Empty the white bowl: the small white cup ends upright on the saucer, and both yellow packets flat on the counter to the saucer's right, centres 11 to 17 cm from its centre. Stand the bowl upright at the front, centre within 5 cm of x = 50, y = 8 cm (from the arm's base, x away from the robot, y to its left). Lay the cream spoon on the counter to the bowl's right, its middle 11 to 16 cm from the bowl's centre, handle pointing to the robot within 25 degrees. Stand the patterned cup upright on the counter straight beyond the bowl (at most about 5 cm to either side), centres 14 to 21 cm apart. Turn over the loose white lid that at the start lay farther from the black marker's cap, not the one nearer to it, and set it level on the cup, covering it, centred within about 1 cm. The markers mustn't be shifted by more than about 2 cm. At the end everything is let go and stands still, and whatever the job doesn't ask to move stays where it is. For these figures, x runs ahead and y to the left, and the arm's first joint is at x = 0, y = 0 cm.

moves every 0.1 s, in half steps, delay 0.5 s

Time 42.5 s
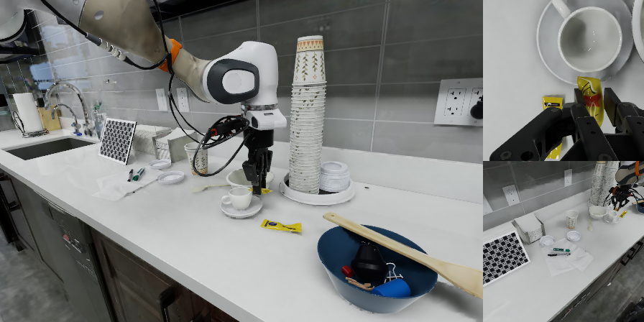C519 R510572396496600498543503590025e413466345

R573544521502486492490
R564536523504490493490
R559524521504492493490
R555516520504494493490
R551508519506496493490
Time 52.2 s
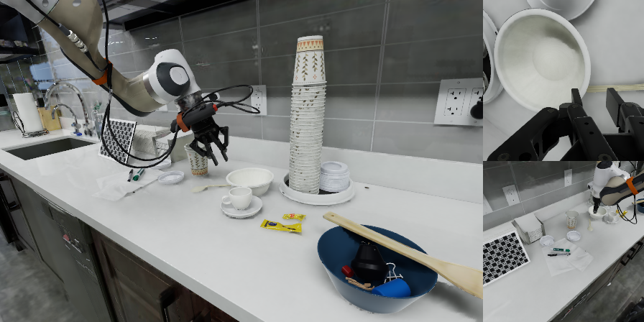C519 R481564438537593497407537506030e396458349

R517556490
R517548496
R516540500
R518536503
R516528504
R516526504
R516524504
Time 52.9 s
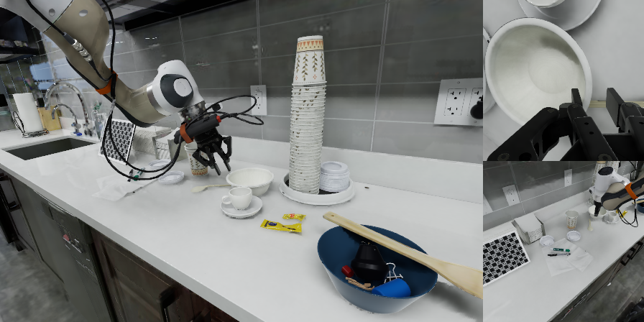C519 R483572435537593497407537506030e398460350

R517524506
R517522506
R517522506
R519522507
R518518509
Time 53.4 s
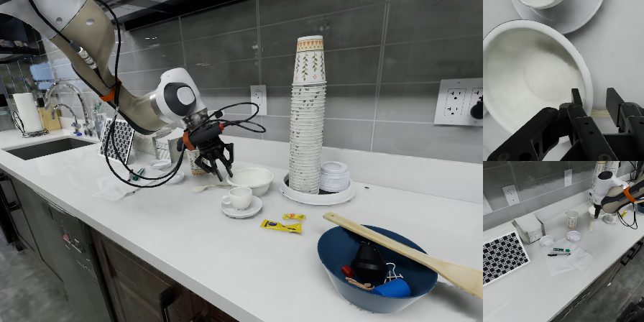C519 R485577434537593497407537505030e399462352

R516514508
R516510510
R516508510
R514506512
R514508510
